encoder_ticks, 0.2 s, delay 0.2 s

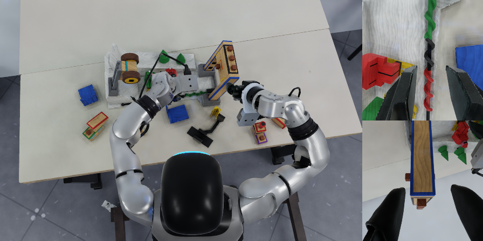R joints -59 -70 13 -9 -33 -55 65, 329 -135 199, 61 29 -73, -11 95 28, 47. L joints -93 32 -78 32 -23 45 -57, 369 33 61, 19 -26 -95, -98 -12 -16, 30. Camera -32 36 1013, 31 -1 -95, -4 -100 0
1377,1253,2200,1940,1669,1425,2790,47,987,2413,1161,2414,1783,2564,1398,30

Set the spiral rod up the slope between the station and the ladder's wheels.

1377,1253,2200,1940,1669,1425,2790,49,1022,2359,1155,2502,1799,2507,1426,30
